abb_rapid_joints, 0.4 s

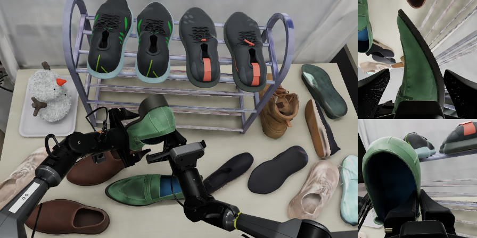R joints 56 84 -41 54 -54 -32, 327 -46 309, 96 29 2, 29 -94 -18, 6. L joints -24 91 -62 -58 32 -82, 340 33 242, 41 -69 -60, 91 29 29, 99. Camera -3 6 1046, 43 -10 -90, -5 -99 9
T_ROB_R: MoveAbsJ [55.8,83.5,-40.6,54.1,-54.4,-31.6], vmax, fine, tool0;
T_ROB_R: g_MoveTo 5.6;
T_ROB_L: MoveAbsJ [-24.3,91.3,-62.1,-58.3,32.5,-81.6], vmax, fine, tool0;
T_ROB_L: g_MoveTo 99.5;

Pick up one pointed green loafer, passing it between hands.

T_ROB_R: MoveAbsJ [55.8,83.5,-40.7,54.1,-54.4,-31.7], vmax, fine, tool0;
T_ROB_R: g_MoveTo 0.0;
T_ROB_L: MoveAbsJ [-24.8,92.0,-62.7,-59.2,31.1,-80.5], vmax, fine, tool0;
T_ROB_L: g_MoveTo 42.3;
